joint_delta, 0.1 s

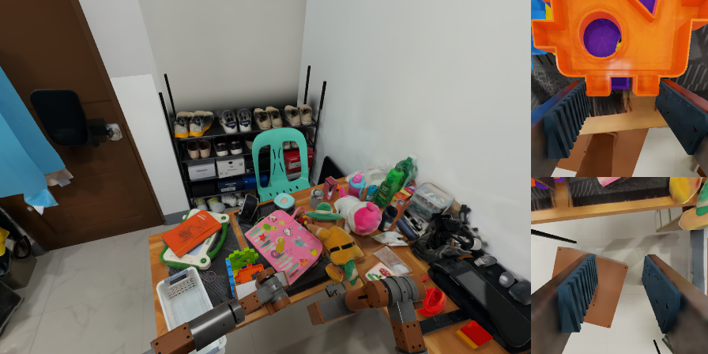R joints 100 -95 -99 -110 -2 104 -7, 340 -189 182, 28 8 -96, 27 -96 0, 35. L joints -103 -113 145 -57 17 79 -78, 440 12 48, 25 8 -96, 30 -96 0, 53. Torso joints 327. Base. Camera 58 -1 920, 75 -2 -66, -1 -100 1

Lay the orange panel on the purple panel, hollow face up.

R500500500500500500500501 L500500500499500500500489 B500500500
